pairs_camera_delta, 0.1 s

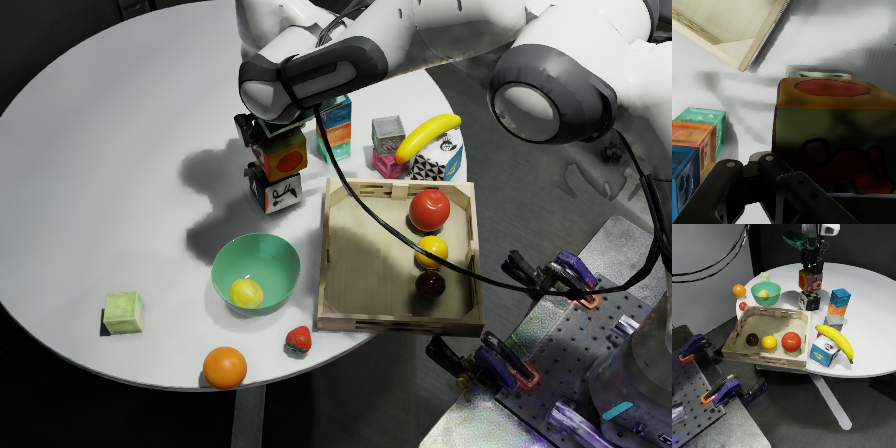R -102 -143 1234, 0 55 84, -87 42 -28, 69. Camera 1110, 0 -56 -83

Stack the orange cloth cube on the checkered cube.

position x=-18 y=-4 z=+23 rotation rx=-1.5 ry=+1.2 rz=+1.7 grip=-40
